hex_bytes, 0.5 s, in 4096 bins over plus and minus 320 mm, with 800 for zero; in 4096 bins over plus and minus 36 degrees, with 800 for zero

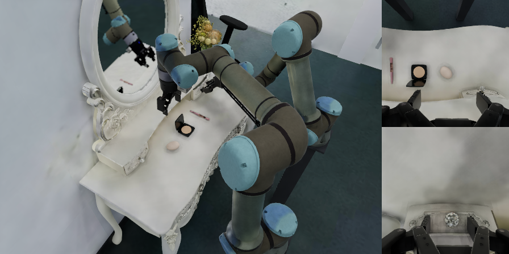R 85 1110 1201, -60 71 37, -52 0 -85, 61. L -73 872 819, 1 100 -1, -52 0 -85, 87. Camera 1158, 1 77 64, 100 -1 0

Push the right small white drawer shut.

7EB7FF8158008008004D2800800800800800800000
